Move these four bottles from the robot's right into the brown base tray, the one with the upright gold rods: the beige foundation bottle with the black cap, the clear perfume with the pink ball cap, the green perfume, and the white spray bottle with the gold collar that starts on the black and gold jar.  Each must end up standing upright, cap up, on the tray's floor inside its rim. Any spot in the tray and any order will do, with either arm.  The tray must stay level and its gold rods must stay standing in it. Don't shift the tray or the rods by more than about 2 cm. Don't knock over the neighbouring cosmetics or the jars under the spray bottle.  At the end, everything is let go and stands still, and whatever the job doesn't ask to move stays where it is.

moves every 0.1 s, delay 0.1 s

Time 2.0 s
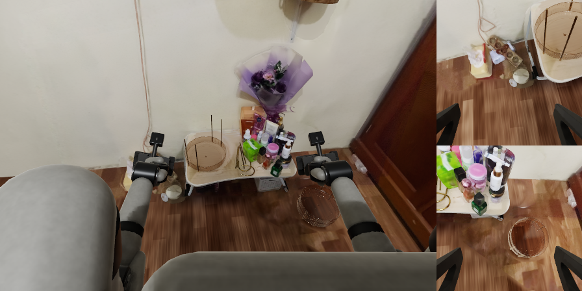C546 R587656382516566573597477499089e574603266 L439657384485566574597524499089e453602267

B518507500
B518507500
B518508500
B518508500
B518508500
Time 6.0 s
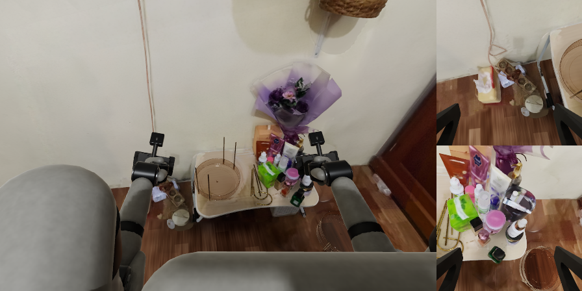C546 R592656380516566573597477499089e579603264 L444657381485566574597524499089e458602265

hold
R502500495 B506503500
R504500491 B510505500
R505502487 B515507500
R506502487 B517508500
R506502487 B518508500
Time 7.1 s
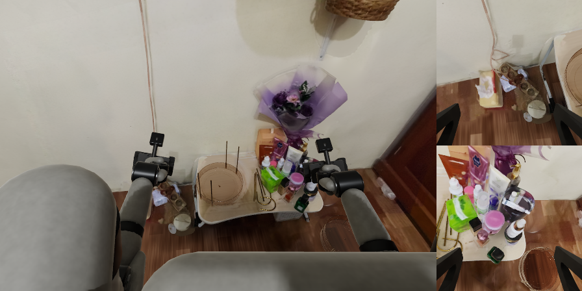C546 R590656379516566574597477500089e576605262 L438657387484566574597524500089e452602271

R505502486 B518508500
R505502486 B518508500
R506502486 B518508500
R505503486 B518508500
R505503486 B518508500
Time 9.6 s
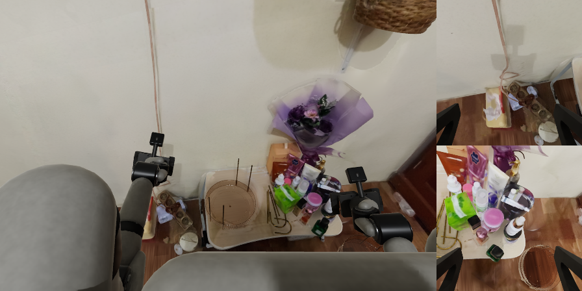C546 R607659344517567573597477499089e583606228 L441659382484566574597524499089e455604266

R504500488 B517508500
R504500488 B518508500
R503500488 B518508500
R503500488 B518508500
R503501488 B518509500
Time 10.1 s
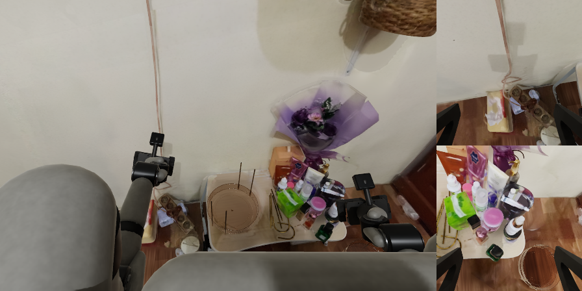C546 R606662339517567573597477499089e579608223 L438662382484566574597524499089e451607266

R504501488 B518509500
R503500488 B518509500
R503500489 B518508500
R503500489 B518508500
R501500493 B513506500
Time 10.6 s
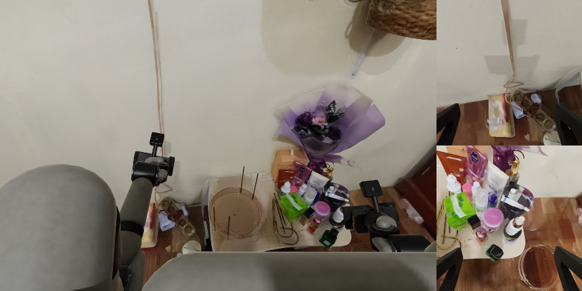C545 R609656336517567573597477498089e580601221 L439656386485566574597524499089e452601269

R499500497 B509504500
R498499500 B505502500
hold
R498500500
R498500500
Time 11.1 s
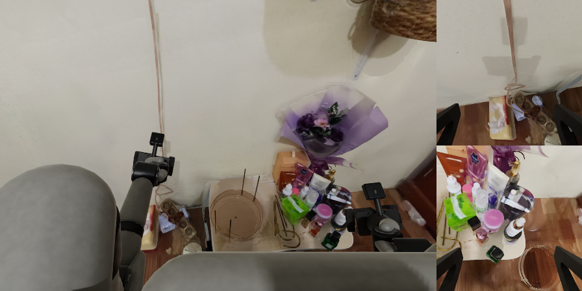C546 R612658332517567573597477499089e583602218 L441658383484566574597524499089e455603266

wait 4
R508497505499494502500
R516494510497488504500
R529491514496485504491
R530488518496482505491
R532487519496481505490
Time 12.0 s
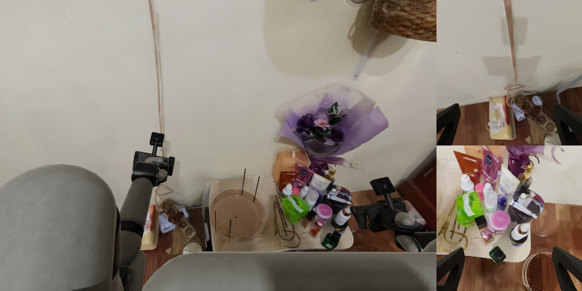C546 R618656336497570571597485518082e592598222 L441658383484566574597524499089e455603266

R533487519495481504495
R532487518495481505492
R533485519496481505494
R527488517497485504494
R524488515498489502500
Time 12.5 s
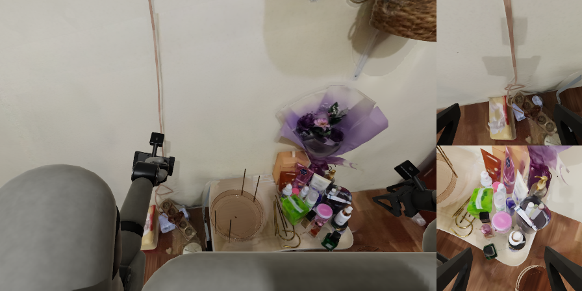C546 R632652343466574558586498552069e609587237 L441658383484566574597524499089e455603266

R513492509499494501500
R508495504
R503500501
R502502499
R501502499
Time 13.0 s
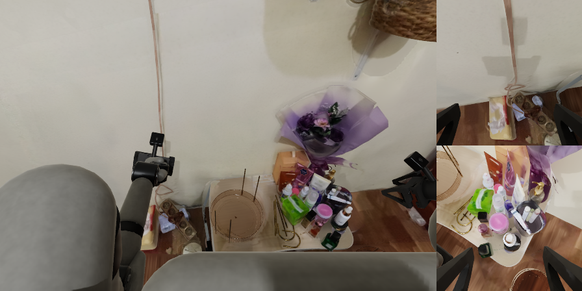C546 R636648347461574555582501558067e612583245 L441658383484566574597524499089e455603266

hold
hold
R501507500e500507500 L500507500e500507500
R500514500e500514500 L500514499e500514499
R500520500e500520500 L500519500e500520500
R500522499e500522500 L501520501e500521500
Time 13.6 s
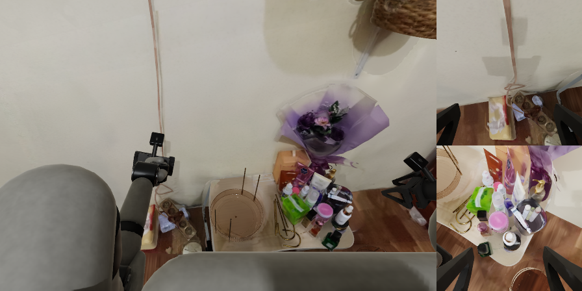C546 R637649347461574555581500558067e612584245 L441658383484566574597524499089e455604267

R501523499e500522500 L501521500e500522500
R501522500e500522500 L500521500e500522500
R501522500e500522500 L500521500e500522500
R501522500e500522500 L500521500e500522500
R500522500e500522500 L500521501e500522500
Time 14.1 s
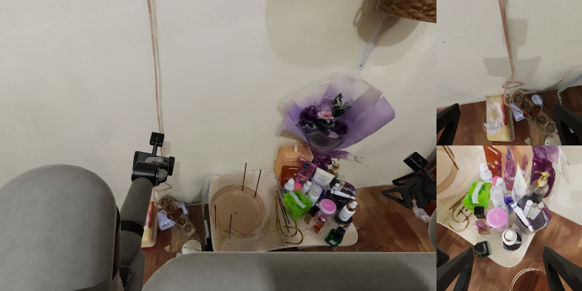C546 R637649345461574554581500558067e613584244 L441658381484566574597524499089e455604265

R500522500e500522500 L500521501e500522500
R501522499e500522500 L501521500e500522500
R501522499e500522500 L501521500e500522500
R500522500e500522500 L500521500e500521500
R500522500e500522500 L500520501e500522500
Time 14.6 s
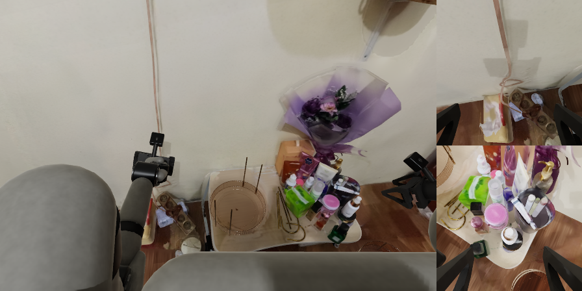C546 R633651344462574555582500557067e607586243 L438660383485566574597524498089e450606267

R500522500e500522500 L500520501e500522500
R501522500e500522500 L500521500e500522500
R501522500e500522500 L500521500e500522500
R500522500e500522500 L501520501e500521500
R500522500e500522500 L501521501e500522500
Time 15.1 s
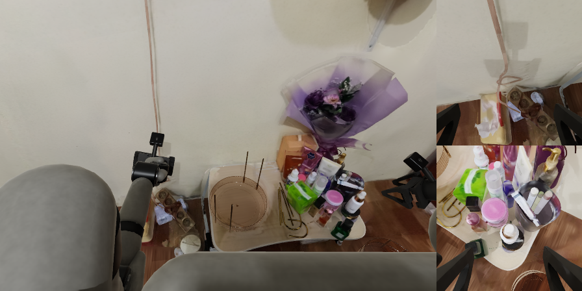C546 R639650349461574555582500558067e614584247 L443659386485566574597524499089e457604269

R501522500e500522500 L501521500e500522500
R501522500e500522500 L500521500e500522500
R501522500e500522500 L500521500e500521500
R500522499e500522500 L501520501e500521500
R500522499e500522499 L500520501e500522500
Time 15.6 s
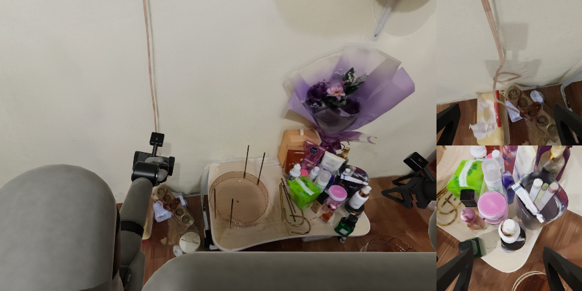C546 R637653345461574555582500558067e612587243 L442662382485566574597524499089e455607265

R500522500e500522500 L500521500e500522500
R500522500e500522500 L501522500e500522500
R501516500e500516500 L500515500e500516500
R501510500e500510500 L500508501e500510500
R500505500e500506500 L500504501e500506500
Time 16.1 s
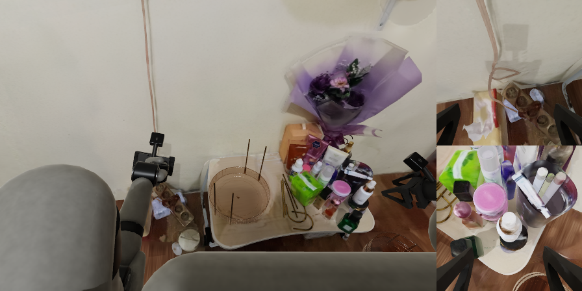C546 R636653345462574555582500557067e611587244 L441662383485566574597524498089e454607266

R500505500e500505499 L500504500e500505500
R500504500e501505499 L501504500e500506499
R500503500e502505499 L501504500e499507499
R501505500e501505500 L501503501e499506500
R501504500e501504500 L501502501e500505500
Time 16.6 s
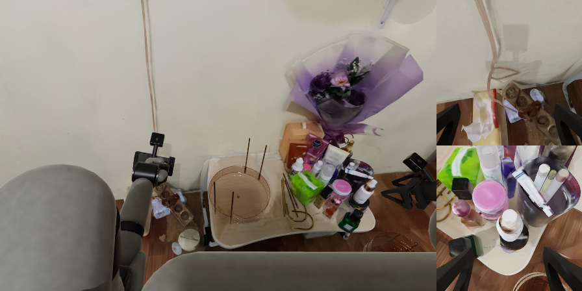C546 R636653345461574555582500557067e610587244 L441662383485566574597524498089e454607266

R500503501e501504500 L500503500e499505500
R500504500e501505499 L500504500e499506500
R500505500e501506499 L500504500e499507500
R501505500e501506499 L500504500e499506500
R501504500e500504500 L501502501e500505500
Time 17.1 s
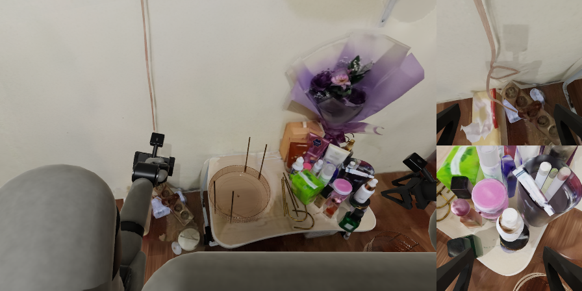C546 R636651347461574554581500558067e612585246 L441660383484566574597524499089e455605267

R500503501e501504499 L501502501e500505500
R500504500e501505499 L501503500e499506500
R500504500e501505499 L501504500e499507499
R501504500e501505499 L500503501e499506500
R501503500e500504500 L500502501e499504500
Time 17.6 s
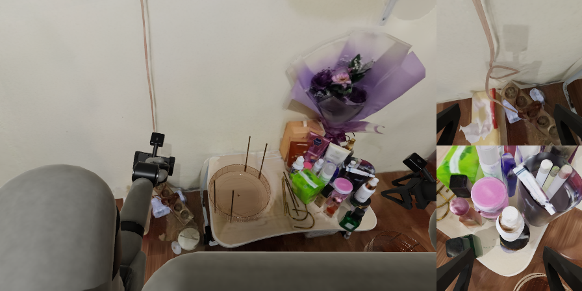C546 R636651347461574554581500558067e612585246 L441660383484565574597524499089e455605267

R501502500e500503500 Le500504500
Re501503499 L500503499e499504499
Re501502499 L500502499e499503499
Re501502499 Le499503499
Re501502499 Le499503500
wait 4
R497509507
R495518513
R492524519
R492522524
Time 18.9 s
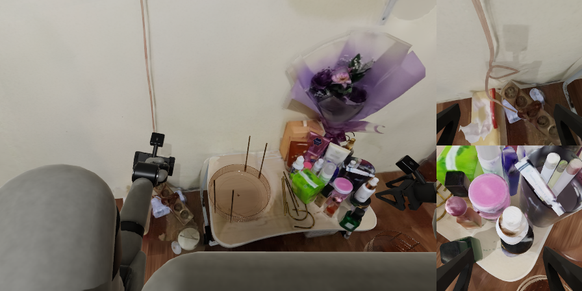C546 R635657349460575553581502558067e611586250 L441660383484566574597524499089e455605267

R492516522
R492511518
R495509513
R496508509
R497504506501501500460
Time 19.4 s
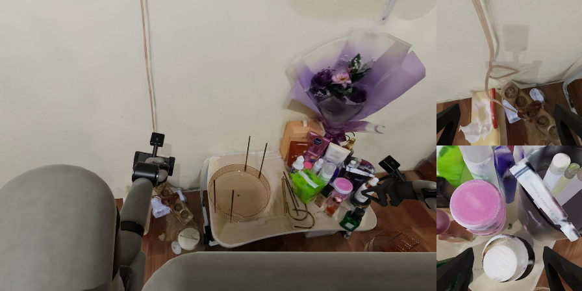C546 R631665356460574554581501558067e606587261 L441660383484566574597524499089e455605267

R500501503501501499460
R501501501500500499472
R501501500500500500488
R500501500500500500488
R500501500500500500488
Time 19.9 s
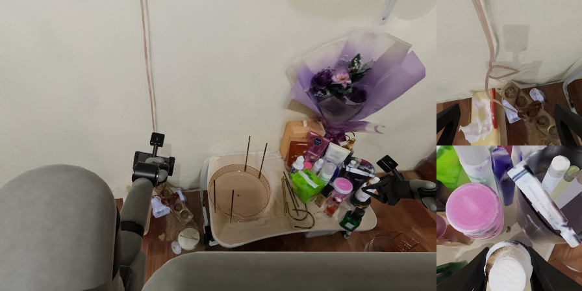C546 R631665357461574555582501557036e606587262 L441660383484566574597524499089e455605267

R500491498
R500481498
R502468497
R505463495
R503469496
R501480496
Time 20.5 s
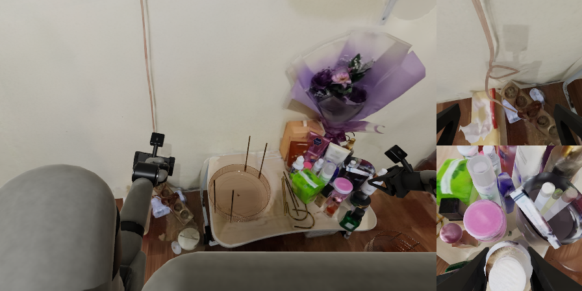C546 R630652357461574555582500557036e610585254 L441660383484566574597524499089e455605267

R500493496
R500500498
hold
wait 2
R489500501
R477500503
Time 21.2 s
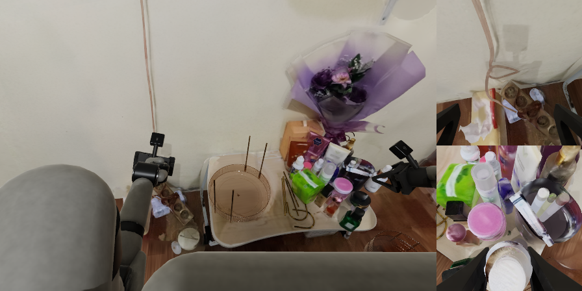C546 R630648356462574555582500557036e611584251 L441660383484566574597524499089e455605267

R458500506501502500490
R448501507500503500490
R439502507500502501490
R441502507500503501490
R442501508501503501490
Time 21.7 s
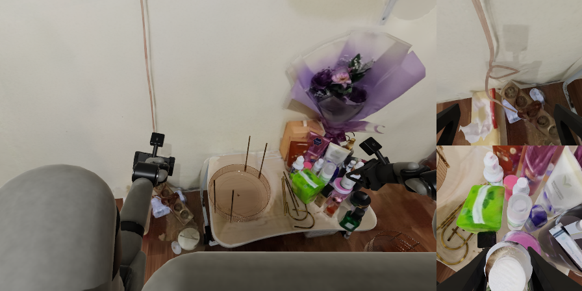C546 R607648360464575556584500554036e608589248 L441660383484566574597524499089e455605267

R442500508501503500490
R443499509501503500490
R443496512502503500490
R444494514502503500490
R442494513502503500490
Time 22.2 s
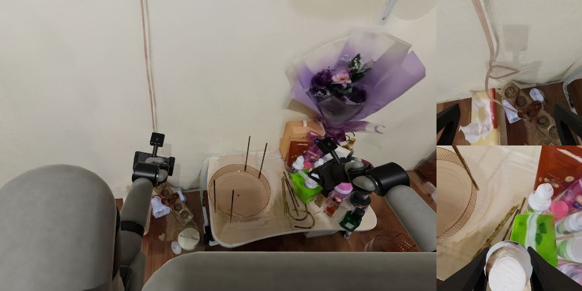C546 R577650362467575557587501549036e599597250 L441660383484566574597524499089e455605267

R443494513502503500490
R442494514502503500490
R443495515502503500490
R444497516502503500490
R446503518501503500490
